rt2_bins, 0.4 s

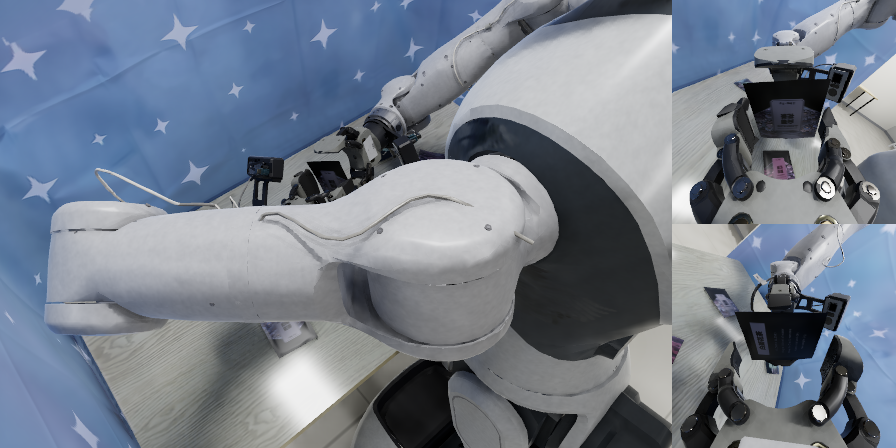R 345 69 180, -26 97 0, 48 13 87, 103. L 340 77 180, 25 -97 0, -83 -22 51, 78. Camera -101 425 833, 45 -37 -81, -63 -78 0

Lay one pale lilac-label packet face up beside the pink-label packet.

0 131 119 128 128 128 128 35 128 131 129 128 128 128 128
